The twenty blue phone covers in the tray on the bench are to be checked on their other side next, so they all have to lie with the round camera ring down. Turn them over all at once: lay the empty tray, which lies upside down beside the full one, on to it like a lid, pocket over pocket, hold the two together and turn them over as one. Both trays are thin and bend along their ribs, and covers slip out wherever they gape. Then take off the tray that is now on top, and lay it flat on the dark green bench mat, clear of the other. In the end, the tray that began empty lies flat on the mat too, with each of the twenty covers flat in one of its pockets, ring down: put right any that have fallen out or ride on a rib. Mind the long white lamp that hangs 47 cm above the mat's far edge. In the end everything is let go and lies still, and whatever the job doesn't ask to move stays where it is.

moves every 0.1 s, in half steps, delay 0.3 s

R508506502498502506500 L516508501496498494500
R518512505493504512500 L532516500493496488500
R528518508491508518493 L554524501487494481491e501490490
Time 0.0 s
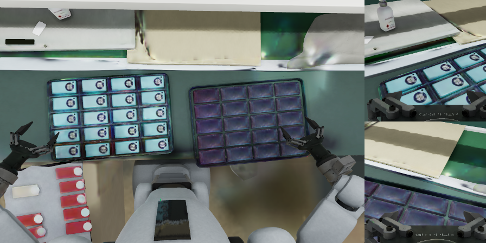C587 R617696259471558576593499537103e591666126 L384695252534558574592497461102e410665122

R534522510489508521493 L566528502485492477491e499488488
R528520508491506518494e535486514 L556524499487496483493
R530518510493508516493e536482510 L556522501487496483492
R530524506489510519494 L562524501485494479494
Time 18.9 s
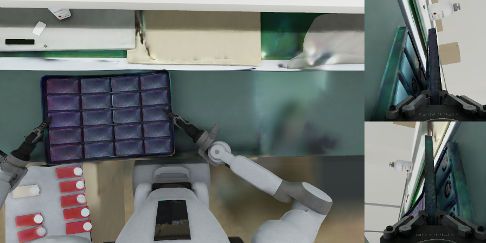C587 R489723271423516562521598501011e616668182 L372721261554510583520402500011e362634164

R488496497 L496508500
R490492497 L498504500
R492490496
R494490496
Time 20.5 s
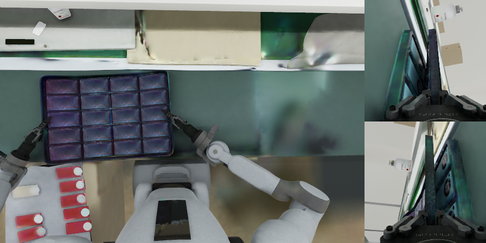C587 R487724271423516561521598502011e614670183 L371723262553511584521402500011e363637163

R490502501 L494504494
R492514500 L492514496
R496528500500500502490 L496526496500500498490
R500522500500500502526 L500520498500500498526
R500512500500500500526 L500508498500500500526
R500506502500502500521 L500502498500502500521
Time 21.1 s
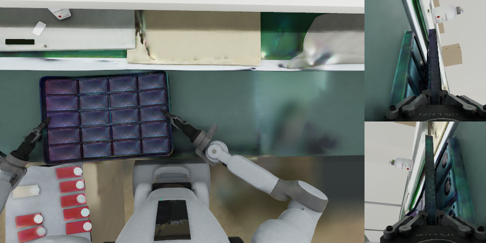C587 R486725271422515561520598502011e613670183 L369724261553511584521402499011e364639163

R510506509500504498506 L496500500500500500506
R510508509 L494502500
R511508511 L494502500
R510506509
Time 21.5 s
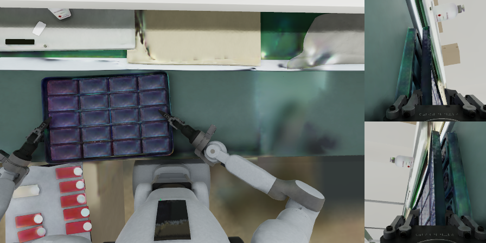C587 R484726270421514560519598502035e612672183 L370726261554509584519402499035e365642163

R508504506
R510502507486502495500 L494500502484500501500
R512502507474502491500 L490502503468498498500
R512496507470502490500 L496494508464498496500
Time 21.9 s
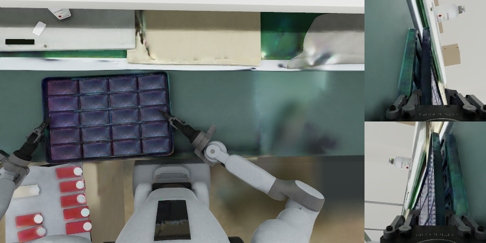C587 R485727271422514561519598502036e612671183 L370726261553510584519402499036e365641163

R510492509470504492500 L504498506464498496500
R522492509479502489506e516482499 L492502502470500502506
R536492510487500485506e522478499 L478504501477502509506
R546496509493500490505 L468504498488502505505
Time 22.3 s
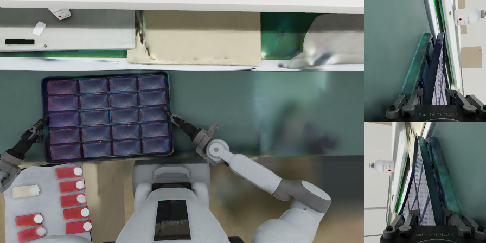C587 R488729271425531559526595483036e616668184 L366727262551528582519404521036e360628166

R544496504 L466502496
R532500498500484500500 L474504495
R519502489500468500500 L488504493
R516504495502464498505 L500504492
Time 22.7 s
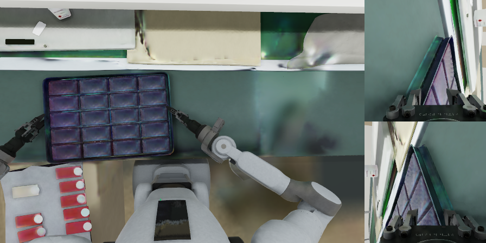C587 R495729273428542555532591474041e620664184 L362727262550540576522408534041e358619171

R514506495502464498505 L503506490
R508510492500464498505 L503508490
R506510492500464498500e492500540 L503508488
R496510494502468500500 L501506490e499496510
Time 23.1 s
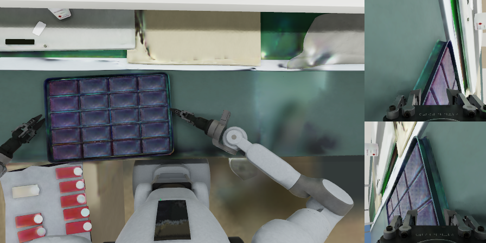C587 R498728270417541538537591482044e623659188 L359728261550540577522408533042e358621170

R492512498500474500500 L500504492e497496512
R490512495500478498500 L500504494
R494506500500486500500e497484546
R496508500e504478540 L500502498
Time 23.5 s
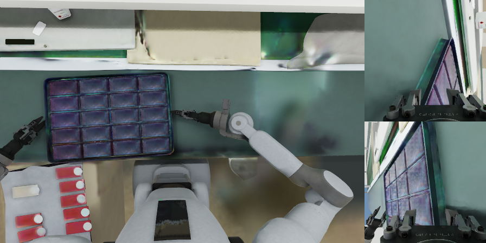C587 R498730267410541517540591492047e622658196 L360729259550540577522408534042e358621170

R502516498 L500502496
R502516496 L500502496
R500514498 L500504494
R498510498e503482524 L500504494
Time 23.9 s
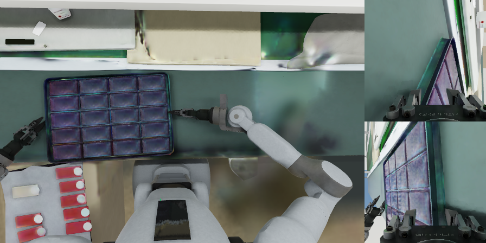C587 R497731267409541509541591495047e621657203 L360729259550540577522408534042e358621171

R500508498e505482522 L500504494
R504510494 L500502496
R504508496 L500502498e500498508
R504508496
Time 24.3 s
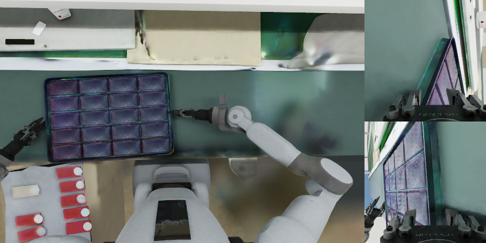C587 R496732267409540510540592495047e621656205 L360729258550540577522408533042e358621171

R504508496
R504508496
R504508496
R504508496
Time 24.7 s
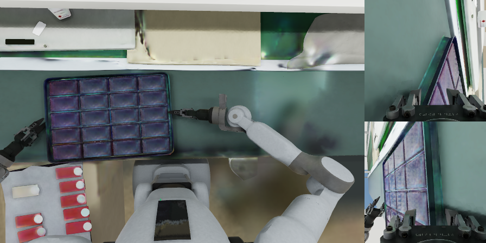C587 R496732267409540510540592495047e621655206 L360730258550540577522408534042e358621171

R504508496
R504508496
R504508496
R504508496
